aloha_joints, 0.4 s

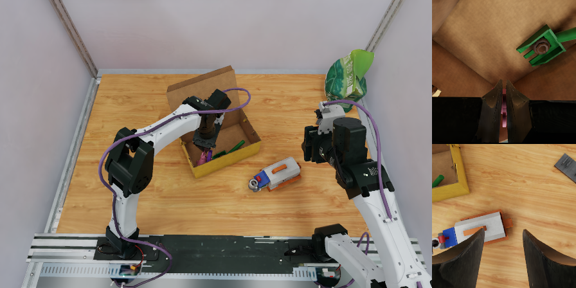R joints 11 48 55 -42 1 1, 256 -254 230, 80 15 -58, 19 -98 0, 49. L joints -38 116 96 -58 -6 -18, 324 64 77, 21 -5 -98, -32 -95 -2, 3. Camera -162 10 956, 50 2 -87, 1 -100 -1
[-0.660, 2.030, 1.671, -1.006, -0.098, -0.313, 0.04, 0.198, 0.834, 0.960, -0.729, 0.012, 0.013, 0.56]

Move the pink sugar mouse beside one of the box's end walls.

[-0.666, 2.052, 1.651, -0.976, -0.106, -0.309, 0.00, 0.198, 0.834, 0.960, -0.729, 0.012, 0.013, 0.56]
